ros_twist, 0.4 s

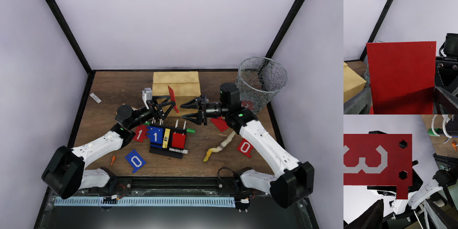R 229 -38 318, 9 97 -24, -49 -16 -86, 42. L 279 18 321, 44 -88 16, -81 -31 51, 64. Camera -172 3 959, 52 1 -86, 0 -100 -1

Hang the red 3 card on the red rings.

right_twist: {linear: {x: 0.003, y: 0.016, z: -0.004}, angular: {x: 0.00, y: 0.00, z: 0.00}}
right_gripper: {position: 0.042}
left_twist: {linear: {x: 0.000, y: 0.000, z: -0.001}, angular: {x: 0.00, y: 0.01, z: 0.00}}
left_gripper: {position: 0.022}
